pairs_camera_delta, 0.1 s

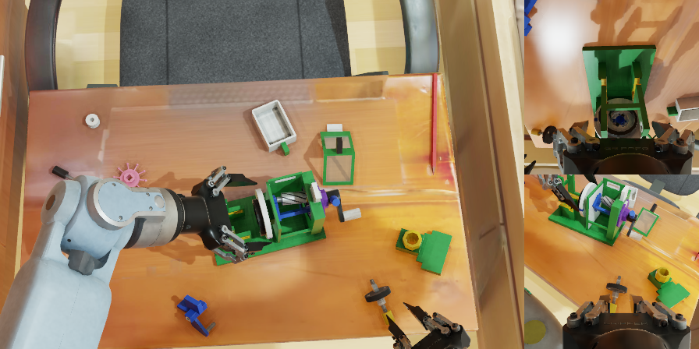R 188 192 1015, -29 -32 90, 80 -61 4, 27. L -1 57 1066, 68 2 73, -24 -94 26, 89. Camera 1099, 0 -31 -95

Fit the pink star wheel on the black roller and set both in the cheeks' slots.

R: position x=+4 y=+13 z=+6 rotation rx=-2.2 ry=-1.1 rz=+5.6 grip=+1 | L: position x=+0 y=+0 z=+0 grip=+1
